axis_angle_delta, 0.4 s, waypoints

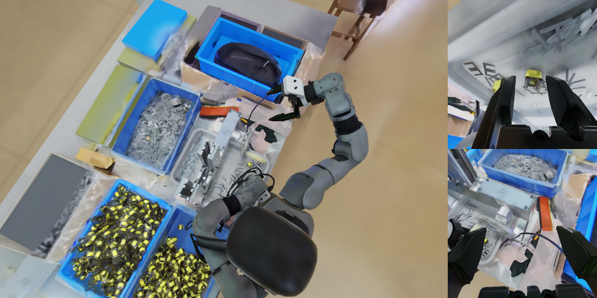R 173 -341 263, 68 43 -59, 52 -85 -3, 82. L 129 -152 24, 23 -21 -95, 38 92 -12, 34. Camera 146 -6 853, 13 -23 -96, -86 -50 0

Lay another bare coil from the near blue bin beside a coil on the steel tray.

right position: 0.0 0.0 0.0
left position: -0.3 0.5 2.5; rotation: -0.59 0.77 0.23 3.3; gripper: 3.5
